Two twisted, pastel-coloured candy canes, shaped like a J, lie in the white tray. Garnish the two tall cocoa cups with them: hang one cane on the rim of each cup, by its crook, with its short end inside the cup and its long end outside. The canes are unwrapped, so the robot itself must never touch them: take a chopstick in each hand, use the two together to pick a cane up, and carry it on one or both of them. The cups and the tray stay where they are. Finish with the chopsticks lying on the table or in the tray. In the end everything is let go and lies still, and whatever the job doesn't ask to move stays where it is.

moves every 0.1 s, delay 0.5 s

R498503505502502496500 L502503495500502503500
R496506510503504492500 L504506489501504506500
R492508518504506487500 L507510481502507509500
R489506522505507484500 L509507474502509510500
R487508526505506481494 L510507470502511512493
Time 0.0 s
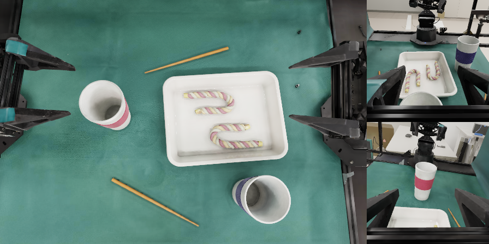C579 R547600282400504501500484599070 L462602282600508498498497400070

R486508527504505480494 L511507470503511513493
R487508525501504482494 L511507469504511513492
R489504519498501488500 L508502479503507507500
R488504519496499488500 L508501479503507507500
R486505523493498487500 L509502476503508509500
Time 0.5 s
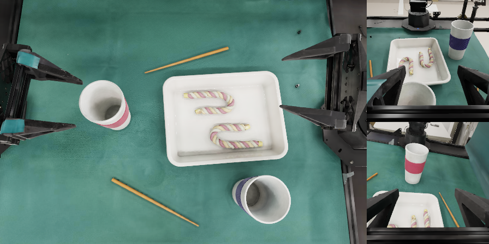C579 R545605288403521509504478598069 L463608277597521492492497400069

R485507528492498486500 L510506471504510512500
R484507529490495489494 L510506468504510512494
R483507529489492492494 L511505469504509512494
R483506530487491496493 L511505468505509512493
R482506530487490498500 L510506469505509511500
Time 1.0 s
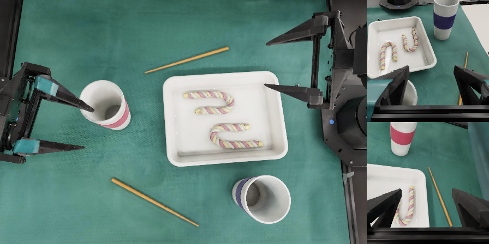C579 R541611298412546512499473596062 L466613267590539482481498402060

R482506531490491496494 L510506470505509511495
R482505530493492495500 L510504472504509510500
R486502522496494496500 L507501478503507507500
R488500518498494495500 L507497481502505504500
R489499517500495494500 L505497483502505503500
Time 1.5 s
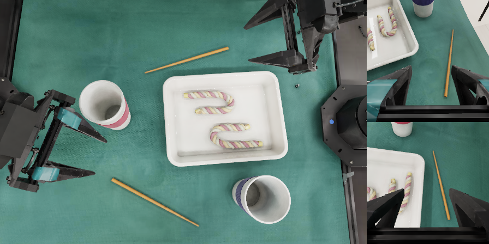C579 R534619313422563493484490598053 L470621255575561474468499405051

R490498516501496495500 L505495484502505502500
R492496514502497496500 L505495486502504502500
R493495511501498497500 L505493487501504501500
R495492506 L503492490500503499500
R495492504501499500494 L503491492500503499500
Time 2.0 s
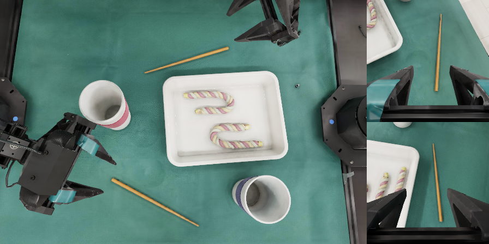C579 R529624324431570482474500597050 L473625247563573473460500408048

R495491505501499500494 L503492491500503499500
R494492506501499499500 L503492490501503499500
R494492506501498499500 L503492490501503499500
R494493506 L503492490500503500500
R496491504 L503491492
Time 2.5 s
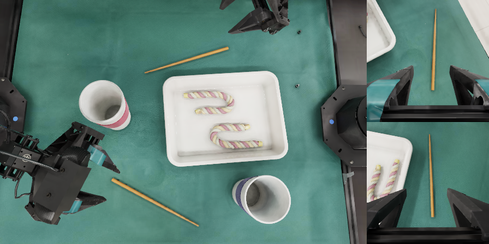C579 R527627329437575480471501596047 L474627244559576473458500409048

R497489501 L503491493
R497488500 L502490494499502497500
R497489500 L502490495500502497500
R497489500 L502489495499502497500
R497488500 L502489494499502497500
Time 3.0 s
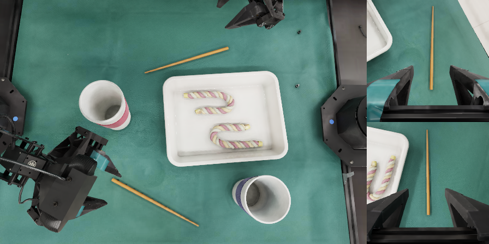C579 R526628331440577479470502595044 L474628243556578473456500410048

R498490499 L502491495
R498491499 L501493497
R499493499 L500495499
R499496500 L501496500
hold
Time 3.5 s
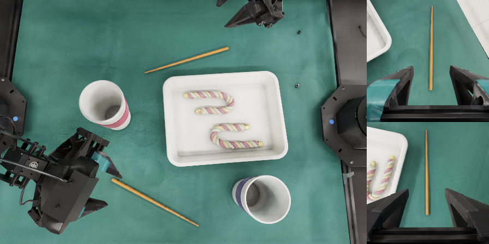C579 R526628332440577479470502595044 L474627242556578472455500410048

hold
hold
hold
hold
R502512500 L496512503499500497500
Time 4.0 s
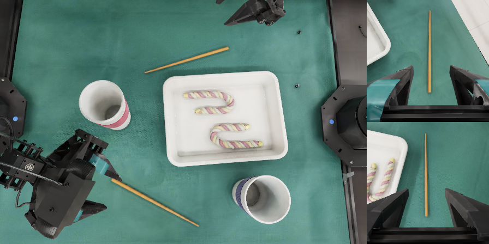C579 R525626332439576480470501595044 L475625241557577471454500411048

R504524501 L492524506498499495500
R507537501499500501500 L487538509499499495500
R510547501 L486544509499499495500
R510546501497501500500 L487542508499499496500
R511547500497501500500 L489545506499500498500
R511548500496501501500 L490550505499500499500
R511549499496501500500 L490550505
R511549499496501500500 L490550504
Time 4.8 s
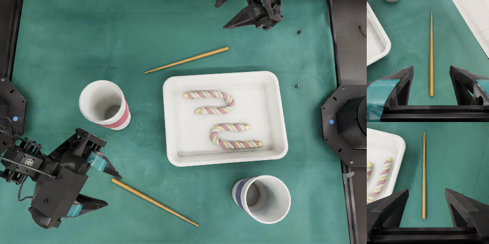C579 R526633332436575480469498595044 L473633243564571470455503411048

R510547498497501500500 L490550504500501504500
R511545497496501499500 L490546504500502504500
R509530496497501499500 L491532506501501503500
R509527496497501498500 L492529507501499504500
R508526495497500498500 L492528507501499505500
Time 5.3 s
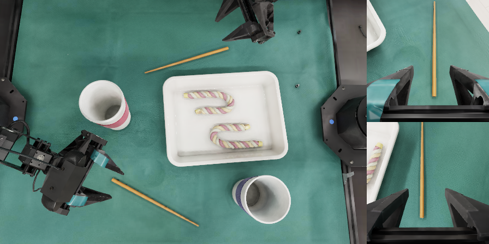C579 R528647334433572480469498595044 L472647244568566469456503410048

R508527494497500498500 L491528507501499506500
R507524495497500498500 L491526507501499506500
R507520494497500498500 L491520507501499505500
R508518494497499498500 L492518507501498504500
R507517493497499498500 L492517507501498504500
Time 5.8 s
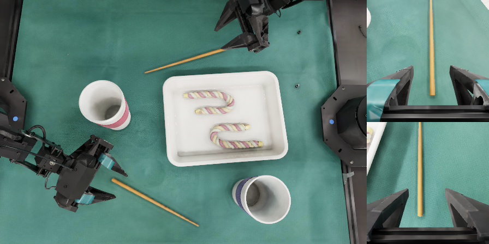C579 R529660335432570480470498595044 L472660243567566466453502412048

R507517493497499498500 L492518507502498505500
R507517493498500498500 L491517506502499504500
R507516493498499498500 L493515506501499504500
R507515493498500498500 L493514505501499503500
R507513492497499498500 L493511505
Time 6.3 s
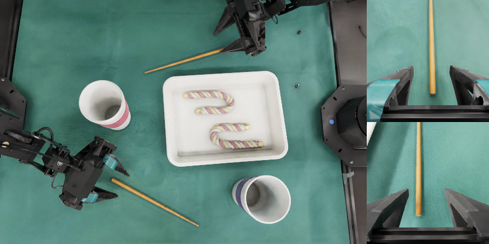C579 R530665335432570480470498595044 L471665243565568467454501411048

R507510493497499498500 L493510506501499503500
R507509493497499498500 L493509505501499503500
R507508493498499498500 L492509505501499503500
R507509493498499498500 L492508505501499503500
R506508493498499498500 L492509506501499503500
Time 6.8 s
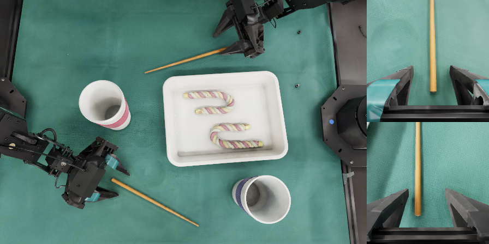C579 R530668335431570480470498595044 L471668243564569467454501411048

R505507494 L492508505501499503500
R504504495 L493507505501499503500
R504505496 L493507504501500503500
R503505496 L494507504
R503505496 L494507504
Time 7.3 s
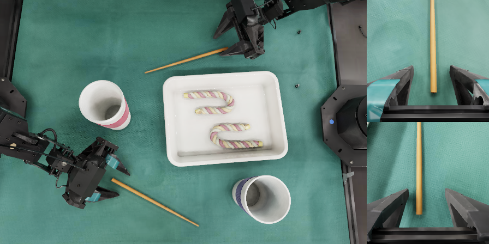C579 R530669334432570479470499595044 L471668243565569467454501411048

R501501497500500499485 L497502502501499501480
R500498496500500500485 L500499501500499500480
R501499498501500500463 L499499500500500500461
R501500500501501500470 L499500502500500501471
R500500500501500500484 L499501502500499501485
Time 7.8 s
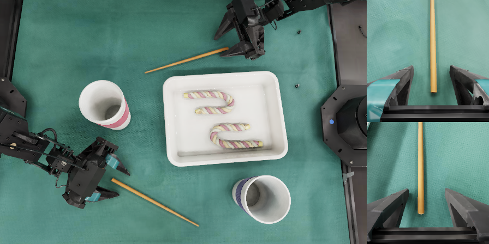C579 R531669334432570479470500595044 L471668243565569467454501411048

L499501503
hold
L499501502
R500497500 L499496501
R500492500500500501496 L499494502500500499496
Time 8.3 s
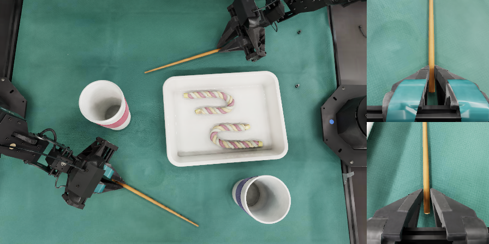C579 R531669333432570478470500595006 L471668243564569467453501412005

R502484499 L499482501499500498496
R503475498499501503496 L501471501499500496496
R509466497500501501496 L501458503499498496496
R514462495501501499496 L501449504499498496496
R520460493502501496496 L502442505500497498496
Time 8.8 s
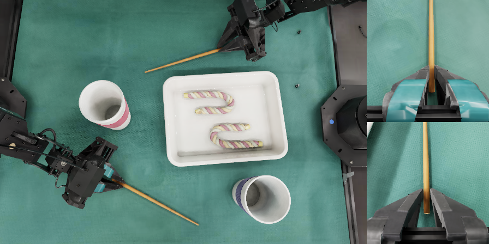C579 R531669333432570479470500595006 L471668243564569467454501411005

R525461491503501494496 L505437506501496499496
R529464490503501492496 L509441510501495502496
R531467489503501491496 L509447514501493505496
R532470488503501491496 L512457521500490509496
R533473488504501490496 L514466527501489510496
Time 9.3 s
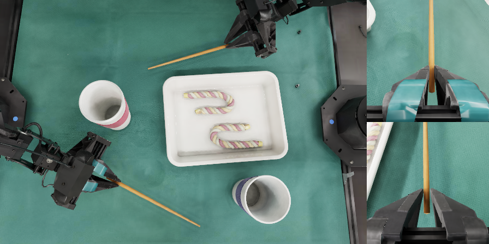C579 R536657331433572480471501596006 L470653245567568469456503410005

R523482493503501493496 L512475521500491507496
R524484492502501493496 L513478523501491508496
R528483490502501491496 L514479526502490510496
R522486492502501493496 L513483522501491508496
R524485492502501492496 L513484526502489509496
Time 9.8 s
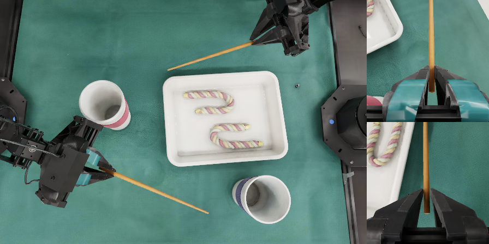C579 R550643325444581484474500596006 L473635253561576479465502407005

R528485490501502490496 L515482528502488510496
R523487492501502492496 L512485523502491507496
R525489492502502492496 L513486527501489508496
R530490490502502490496 L514486529501488511496
R524493492501502492496 L513488524501490508496
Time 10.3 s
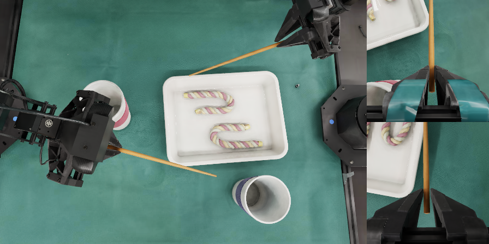C579 R560636321453587488475499597006 L476630263551585488477501403005

R526496492501502491496 L512492526500489508496
R528498491501502490496 L513494526500489508496
R525499492501502491496 L512495523500490508496
R521500493500502492496 L510498521500491506496
R518502494500502493496 L509500517499493505496
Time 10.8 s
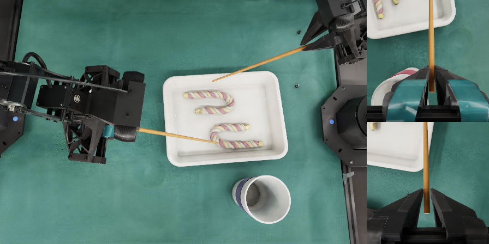C579 R572631315465593492476499597006 L480627275537593498492501400005

R517502495500502494496 L509500514499494504496
R513502496500502495496 L508500513500495503496
R509501498499501496496 L507497510500496501496
R507501499499501496496 L506497507500496500496
R506501499499501497496 L506497507500496500496
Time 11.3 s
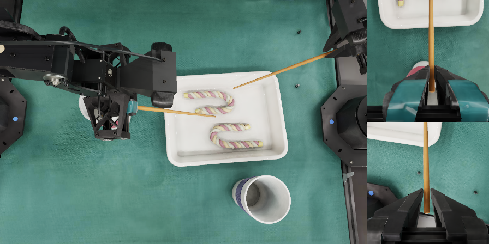C579 R583630311476597495478499598006 L483628283524597502504501400005

R507501498499502497496 L506498508500496500496
R506501499499502497496 L506498508500497500496
R506502499499502497496 L506497507500497500496
R503501500 L505495505
L505494503
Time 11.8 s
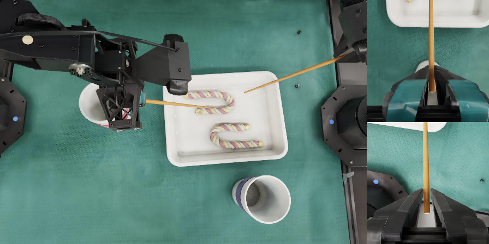C579 R588631310481598497479499598006 L484631287518598502509501400005

L505491502500498497496
L504491502
L504491502
R499501502 L504492502
L504492501
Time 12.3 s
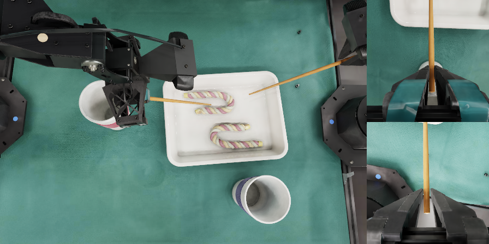C579 R590631309483599498480499598006 L485633289515599503511501401005

R499499502 L502494500
R499498502 L501495500
L501495501
R499498501 L501497501
hold
hold
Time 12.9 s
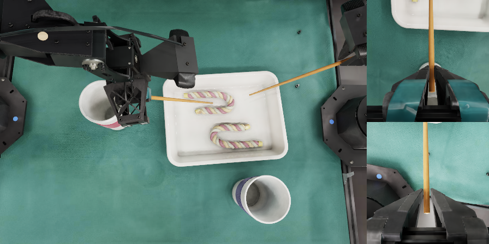C579 R590631309484599496480501598006 L486632289516599503513501401005

hold
hold
hold
hold
hold
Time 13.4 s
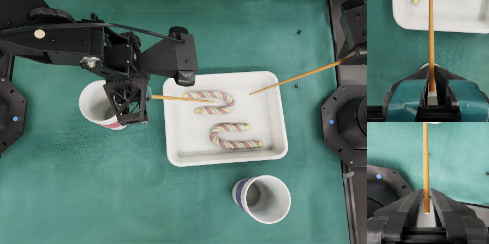C579 R590631309484599497481500598006 L486631289518598503513501401005

R499503500 L501503500
R498505501 L502506499
R497508501 L503508499
R498510499 L502510500
R498512497 L502513500
R498513496 L502517499500501503496
R498513496 L501518500500501503496
R499513496 L501517500
R500511496 L500515499
R500511496 L498517499500500504496
R500512495 L498517499500500503496
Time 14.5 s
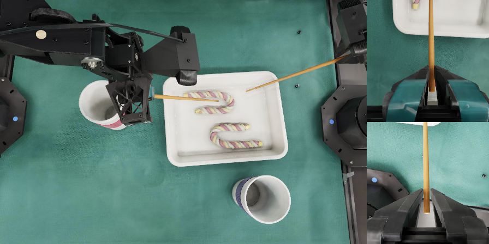C579 R588633310483599498481499598006 L488632289520598503513500401005

R500513495 L498518500500500503496
R500514495 L497519499500501503496
R500513496 L497520499500501504496
R500514495 L496521499500500504496
R500514495 L496521499500500504496
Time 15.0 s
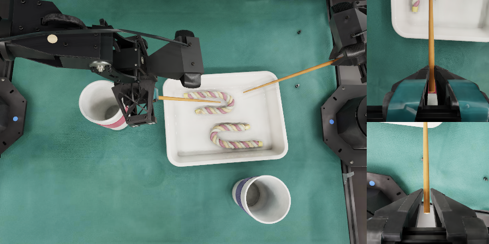C579 R587636310483599498481499598006 L490635290520598503513500401005

R501511495 L496517499499501503496
R499510494 L498515499499501503496
R496508494 L500515499500500504496
R495509493 L502515501500500504496
R495508493 L504513500500501503496
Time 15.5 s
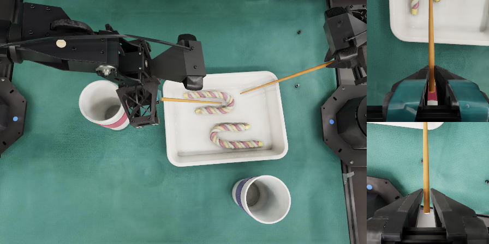C579 R587639310483598498481499598006 L491638290520598503513500401005

R494508493 L505511499
R494507494 L506510500
R495507494 L507510500
R495507495 L507510500
R494506495 L506510500
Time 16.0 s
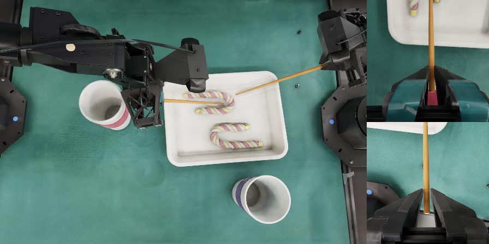C579 R584641310483598498482499598006 L492641290519598503513500401005

R494506495 L507510500
R493506495 L507509499
R493506496 L506510500
R493505496 L507509500
R495503498 L504508500
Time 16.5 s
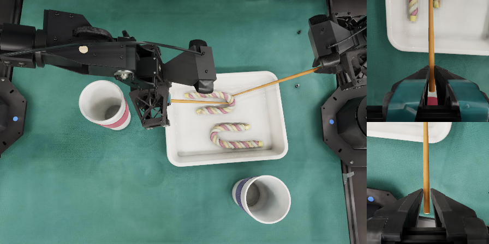C579 R581642308483599497482500598006 L496642290519598503513500401005

R495501497 L503508501
R494500496 L503507502
R492500495 L504507502
R492501495 L504507503
R492501496 L504506503
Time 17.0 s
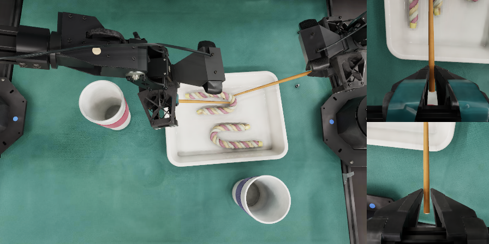C579 R578644307484599496482501598006 L499643290519598503513500401005

R492500496 L503506503
R492500496 L504506502
R492500497 L505506501
R491500497 L505506501
R493499498 L504507501
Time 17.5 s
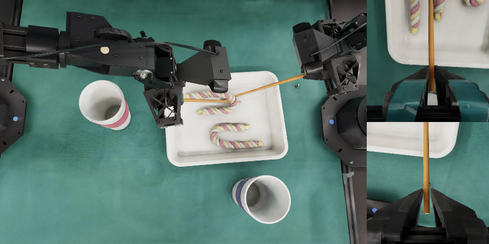C579 R575644306484599496482501598006 L501643291519598503513500401005

R496500498 L502506500
R498499500 L500505500
L499505500
L498506500
L498505500
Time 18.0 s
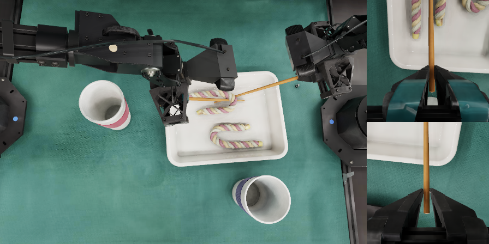C579 R572644304484599496482501598006 L504643291519598503513500401005

L498504500
L499504500
L499502500
hold
hold
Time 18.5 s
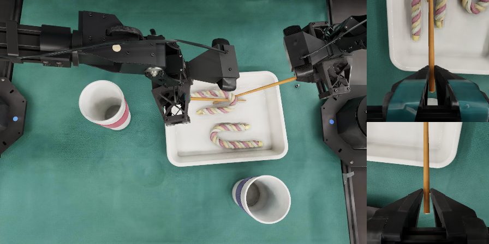C579 R572644304484599496481501598006 L504644292518598503513500401005

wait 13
R499498500500500501496 L498497499500500498496
R498496500499500502496 L496496500500499496496
R495491500499500505496 L493490499501500493496
R495489500499500505496 L491486500501500490496
R494486501498500506496 L491482500502500488496
R494486501498501507496 L491482499502500488496
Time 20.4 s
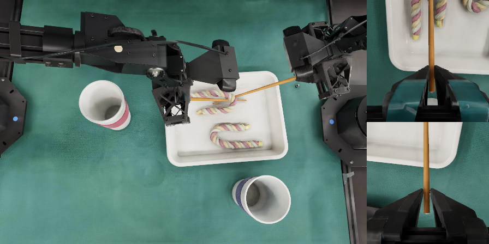C579 R572644304484599496481501598005 L504645292518598503512500401006

R493485501498501508496 L491482500502499487496
R493484501498501509496 L490482499502499486496
R493483502497501510496 L488483498502499485496
R493482503497501511496 L489483498502500484496
R493482504497501511496 L489484497502500485496
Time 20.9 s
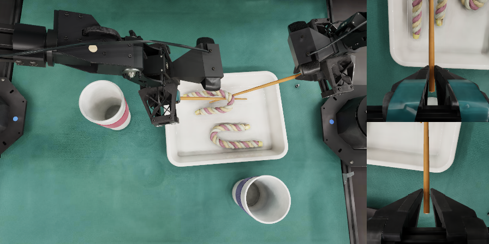C579 R569640304477597495480500598006 L500642291529596504512500401005

R494483505497501510496 L490485496502500486496
R495486505497501508496 L492490494501500489496
R496489505498502506496 L495493494501501491496
R497493503498502504496 L498496495500501495496
R498496502 L500497496
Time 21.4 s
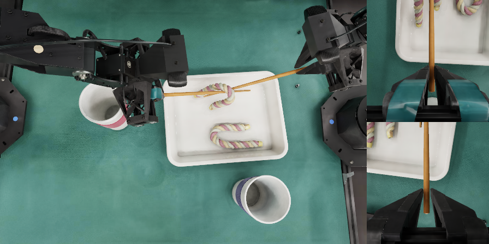C579 R567633305463593492479500598006 L494636291548588507513501401005

R499498502 L500499497
R500499502 L500500496
R500499502 L501499496
R499499502 L501500496
L501499497
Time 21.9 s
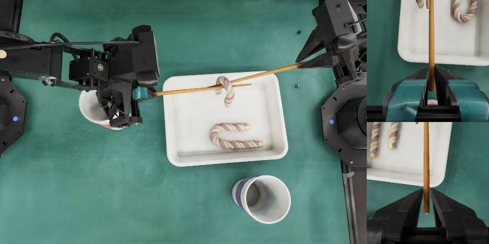C579 R565629306456589490479501598006 L492633291557582508513501401005

L501499498
hold
hold
hold
hold
